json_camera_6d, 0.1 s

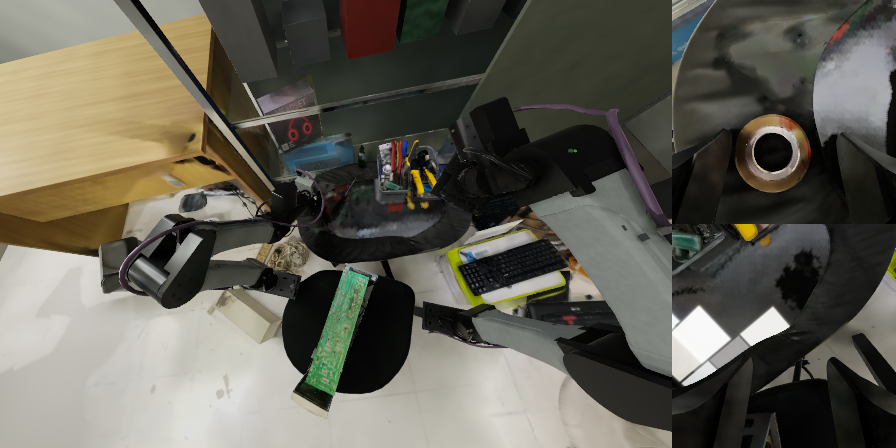R 274 -63 454, 31 -14 94, 85 49 -21, 51. L -82 -93 728, 44 -54 72, 89 40 -24, 73. Camera 657, -10 -35 -93
{"right": {"position": [0.274, -0.063, 0.454], "rotation": [0.434, -0.858, -0.273, 0.845, 0.493, -0.206], "gripper": 0.051}, "left": {"position": [-0.082, -0.093, 0.728], "rotation": [0.157, -0.743, -0.651, 0.885, 0.398, -0.241], "gripper": 0.073}}

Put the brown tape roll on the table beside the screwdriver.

{"right": {"position": [0.274, -0.063, 0.455], "rotation": [0.434, -0.858, -0.274, 0.845, 0.493, -0.206], "gripper": 0.052}, "left": {"position": [-0.092, -0.106, 0.676], "rotation": [0.150, -0.739, -0.657, 0.888, 0.392, -0.239], "gripper": 0.074}}
